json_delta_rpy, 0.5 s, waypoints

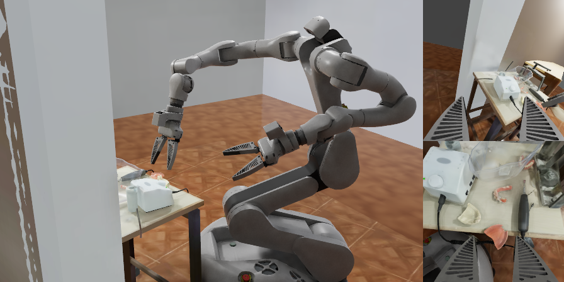R 596 -49 63, 27 26 -93, 70 -71 0, 81. L 358 261 179, 93 1 -36, 13 -94 31, 119. Camera 569 1789 829, -9 -93 -34, -100 10 0

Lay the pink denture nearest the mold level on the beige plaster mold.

{"right": {"position": {"x": 11.7, "y": 12.6, "z": -40.5}, "rotation": {"roll": 0.1, "pitch": 0.1, "yaw": -0.1}, "grip": 0.70}}
